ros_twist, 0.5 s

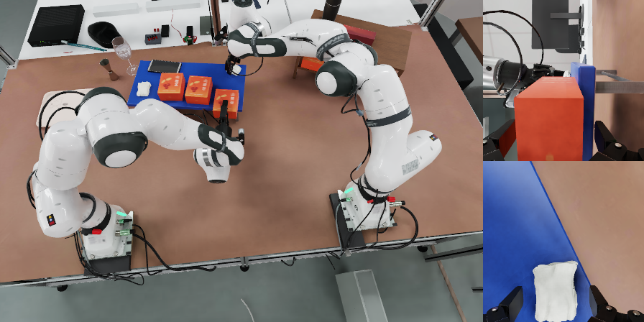R 649 -51 148, 9 13 -99, 82 -57 0, 78. L 420 2 155, 98 -18 0, 0 1 -100, 88. Camera -320 -10 1136, 43 -3 -90, -10 -99 -2

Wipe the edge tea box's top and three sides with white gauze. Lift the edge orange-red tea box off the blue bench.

right_twist: {linear: {x: -0.002, y: -0.002, z: 0.003}, angular: {x: 0.00, y: 0.00, z: 0.00}}
right_gripper: {position: 0.079}
left_twist: {linear: {x: 0.000, y: 0.000, z: 0.000}, angular: {x: 0.00, y: 0.00, z: 0.00}}
left_gripper: {position: 0.089}
